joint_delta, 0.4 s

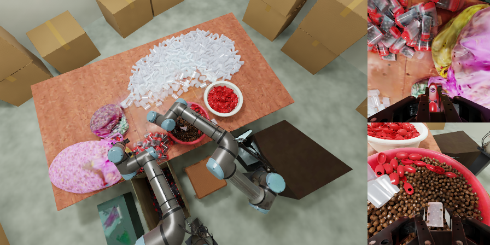R joints 102 -30 32 -59 -111 -44, 685 -118 96, -43 -45 -79, -85 51 17, 45. L joints 79 -52 69 -133 -87 -6, 854 288 189, 44 -4 -90, 7 100 -1, 17. Camera 419 96 1349, 22 -19 -96, -66 -75 0

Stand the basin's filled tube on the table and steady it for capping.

R499501511491505495501 L500500500500500500483
